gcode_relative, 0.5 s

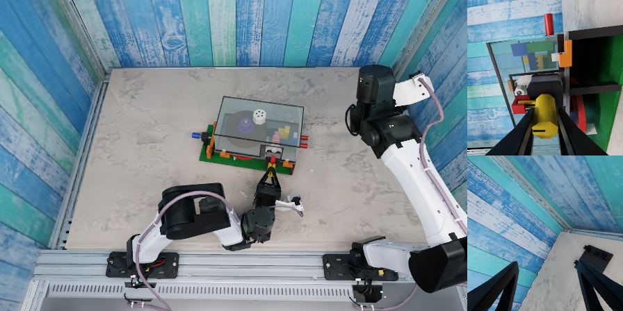R 364 -333 359, 78 -57 -27, -58 -49 -65, 60. L 240 -60 111, 98 -21 0, 1 9 -100, 21. Camera -177 29 949, 49 2 -87, 2 -100 -2

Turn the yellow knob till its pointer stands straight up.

T1 G91 G1 X0.0 Y0.0 Z0.0 A0.0 B0.0 C0.0 S60.1
T2 G91 G1 X0.3 Y0.0 Z0.0 A0.0 B0.0 C0.2 S62.0
